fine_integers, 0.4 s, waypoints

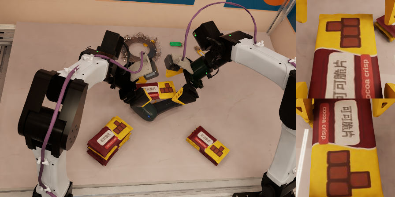R 337 -38 152, -7 66 -75, 100 6 -4, 92. L 326 46 148, 6 -80 -60, -100 -9 3, 65. Camera -239 205 887, 58 -18 -80, -10 -98 14
33664,-3832,15194,-17426,-18128,-6208,9218,32632,4646,14759,17588,-15830,8454,6548

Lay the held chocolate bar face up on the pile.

32958,-2373,15005,-17080,-18162,-6491,9300,32494,4572,14723,17575,-15839,8393,2375
